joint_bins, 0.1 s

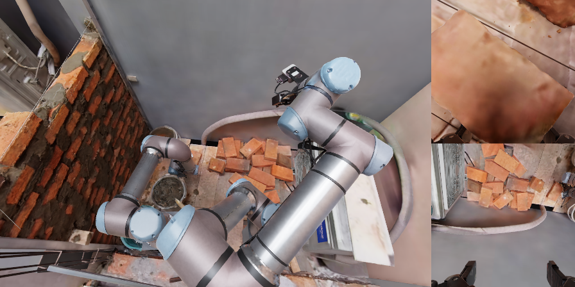R joints 45 -127 110 -94 -70 -41, 372 -292 1044, 50 -1 -87, -1 100 -1, 88. L joints 79 18 66 -179 -99 -120, 577 221 7, 6 -17 -98, -94 -33 0, 88. Camera -108 -19 1615, 49 0 -87, -2 -100 -1

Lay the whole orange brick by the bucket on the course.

128 128 128 128 128 128 255 127 128 128 128 128 125 255
